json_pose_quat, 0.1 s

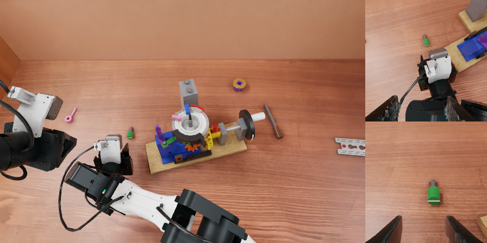R 348 262 60, 90 7 -44, 5 -100 -4, 39. L 257 296 310, 55 -14 -82, -24 -97 0, 42. Camera 54 8 754, 49 8 -87, 5 -100 -6
{"right": {"position": [0.348, 0.262, 0.060], "rotation": [0.032, -0.848, -0.010, -0.530], "gripper": 0.039}, "left": {"position": [0.257, 0.296, 0.310], "rotation": [0.037, 0.947, -0.114, 0.297], "gripper": 0.042}}

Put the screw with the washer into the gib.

{"right": {"position": [0.347, 0.253, 0.043], "rotation": [0.009, -0.848, -0.015, -0.529]}, "left": {"position": [0.257, 0.297, 0.309], "gripper": 0.043}}
